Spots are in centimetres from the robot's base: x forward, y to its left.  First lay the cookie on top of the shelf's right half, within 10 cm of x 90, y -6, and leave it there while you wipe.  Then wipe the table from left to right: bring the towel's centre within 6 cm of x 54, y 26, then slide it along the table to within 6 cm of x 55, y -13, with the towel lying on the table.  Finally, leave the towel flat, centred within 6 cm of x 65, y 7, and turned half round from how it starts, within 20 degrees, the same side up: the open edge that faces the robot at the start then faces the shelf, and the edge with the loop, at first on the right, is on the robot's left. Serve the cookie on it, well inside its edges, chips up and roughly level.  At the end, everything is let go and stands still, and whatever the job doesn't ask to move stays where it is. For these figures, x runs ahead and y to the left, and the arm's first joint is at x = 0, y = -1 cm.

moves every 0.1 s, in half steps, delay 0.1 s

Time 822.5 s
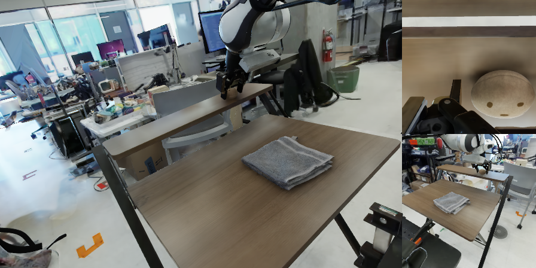C524 R514564447476591534418500443078e586474325

R532406448500500500505
R552416402496476486500
R567432360493450472500
R580468328490428462500
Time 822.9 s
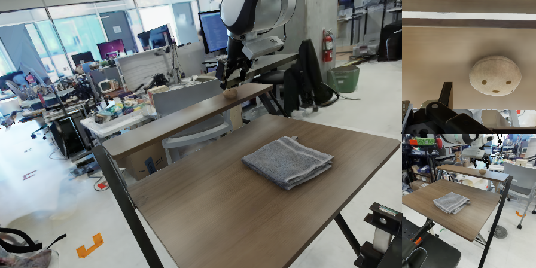C524 R517554442476591534422502438088e589460323

R591504306489418455500
R591548300489410455500
R584568310490404460500
R573586330491402465500
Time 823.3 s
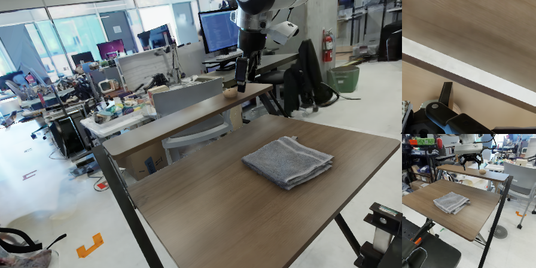C524 R526556417482596519456510411088e595442317

R563596350491402471500
R550600371493406475500
R541602387493408478500
R531588410496420483500
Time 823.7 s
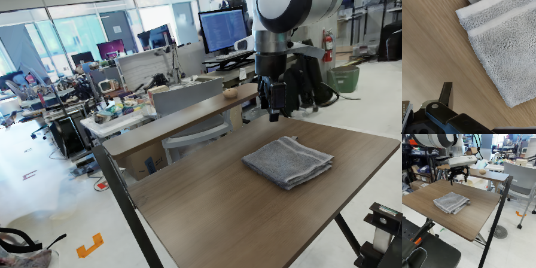C524 R533570394490599506500506400088e598437315

R523580432499432486500
R513558461501450490500
R507542483502464494500
R502522504504478498500
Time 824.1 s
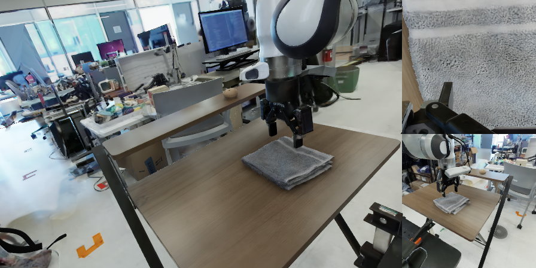C524 R539584377499600497540498408088e598439317

R498508517506490500500
R494502524507496501500
R496500526507498501500
R494500524507498501500
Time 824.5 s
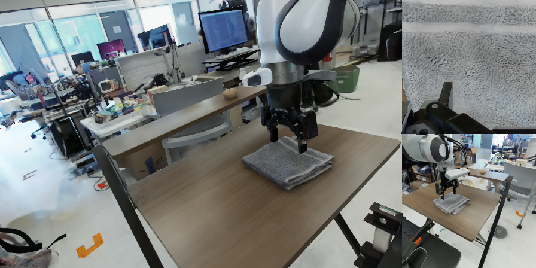C524 R539586375500600496546497411088e598440317

R494500524507500501500
R496500523507502501500
R496500520
R498502514
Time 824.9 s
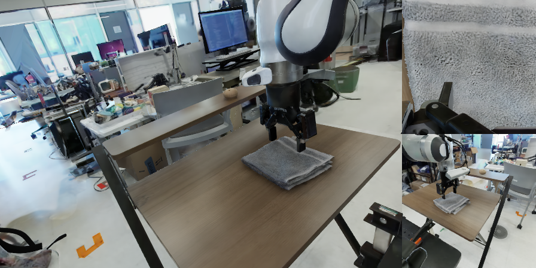C524 R539586376500600499548499412088e598440317

R499504510
R499504507
R500504503
hold
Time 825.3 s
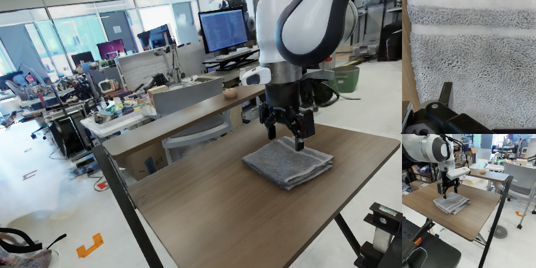C524 R539586378500600500546500411088e598440318

hold
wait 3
R500510500
R500524500
R500538500
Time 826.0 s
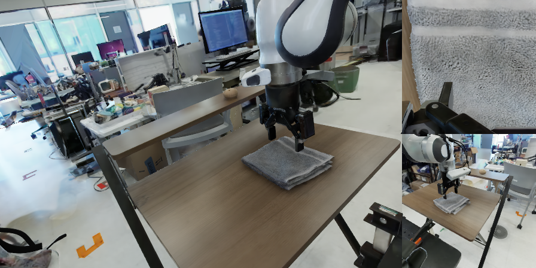C524 R539587378500600500546500411088e598441318

R500548500
R499554502
R499554502
R497546503
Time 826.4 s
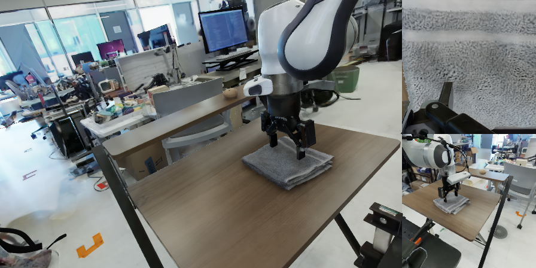C524 R539593378500600500546500411088e596444319

R497538503
R497524503
R497522500
R491522489
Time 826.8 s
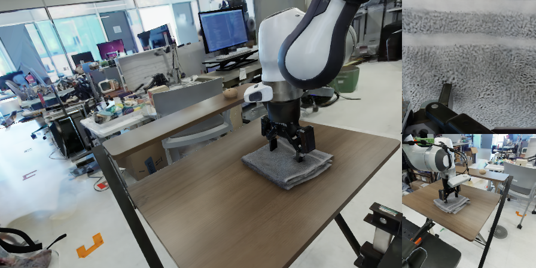C524 R539596378500600500546500411088e595447320

R485522481
R469522457
R455522436
R436522406
